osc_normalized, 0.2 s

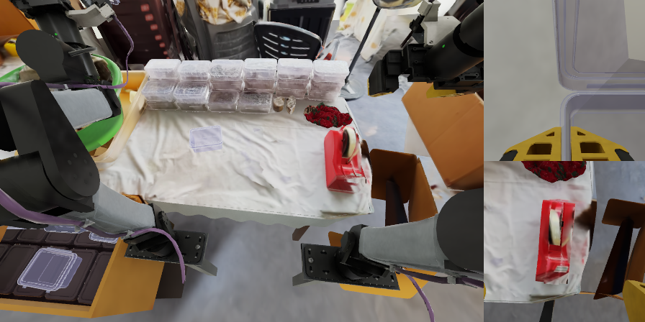R 275 -279 304, 43 -1 -90, 0 -100 1, 93. L 330 398 499, 57 27 78, 65 44 -62, 2. Camera -87 -14 550, 57 11 -82, 11 -99 -6

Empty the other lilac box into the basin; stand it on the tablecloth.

[0.000, 0.000, 0.000, 0.000, 0.000, 0.000, -1.00, -0.009, -0.149, -0.097, -0.110, 0.049, -0.028, 1.00]
